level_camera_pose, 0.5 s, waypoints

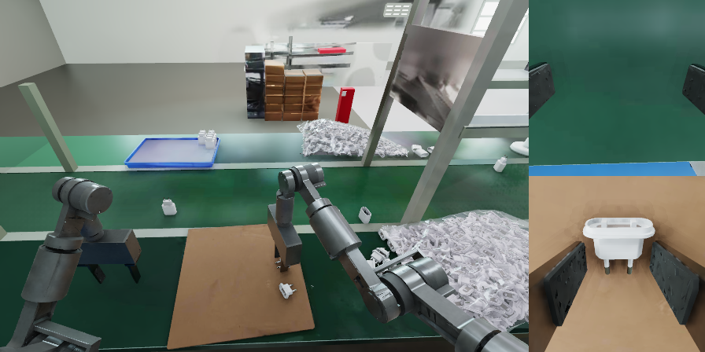R 54 686 493, 0 100 0, 28 0 -96, 46. L -414 654 416, 1 100 -1, 100 -1 1, 94. Base. Camera 710, 0 58 81, 100 0 0
R513672373500600500528500404046 L397663354501600499600499501094 B500500500

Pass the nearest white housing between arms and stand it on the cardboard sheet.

R514660374500600500528500404046
